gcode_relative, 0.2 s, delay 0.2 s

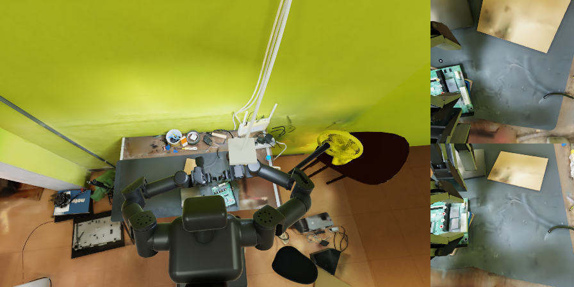R 308 -110 98, -3 34 -94, 9 -93 -34, 49. L 299 -18 88, 4 -29 -96, 9 -95 29, 70. Camera 13 -34 1352, 40 -2 -92, -5 -100 1

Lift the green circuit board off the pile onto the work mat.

T1 G91 G1 X-6.6 Y-4.2 Z-0.2 A0.2 B0.0 C0.6 S49.0
T2 G91 G1 X-7.1 Y-4.6 Z0.1 A0.0 B0.0 C0.1 S69.6
